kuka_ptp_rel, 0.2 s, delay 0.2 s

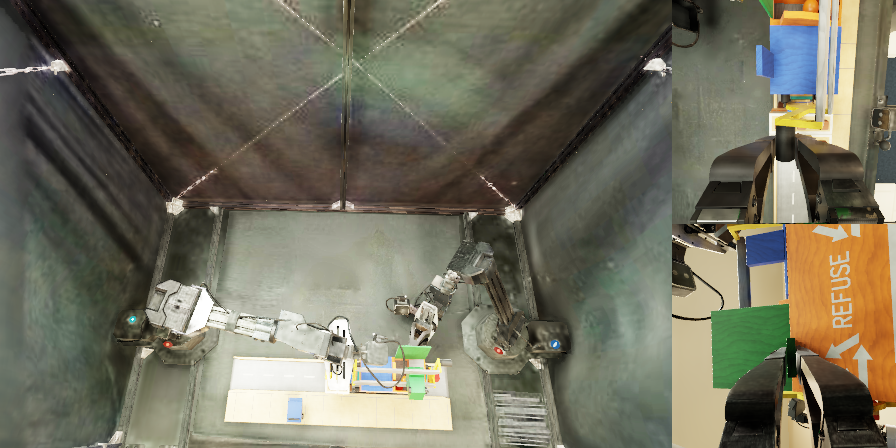R joints -34 34 60 91 113 -80, -55 -189 143, -74 55 38, -46 0 -89, 6. L joints -13 17 -19 3 78 -14, -98 -13 217, 0 -25 -97, -100 0 0, 12. Camera -224 7 1240, 44 1 -90, 3 -100 0

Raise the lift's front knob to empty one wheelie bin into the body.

R: PTP_REL {A1 -0.21, A2 -0.03, A3 -0.06, A4 -0.18, A5 -0.01, A6 0.08}
R: GRIP(0.0)
L: PTP_REL {A1 -1.81, A2 1.12, A3 -1.14, A4 0.45, A5 0.18, A6 -1.78}
L: GRIP(0.0)
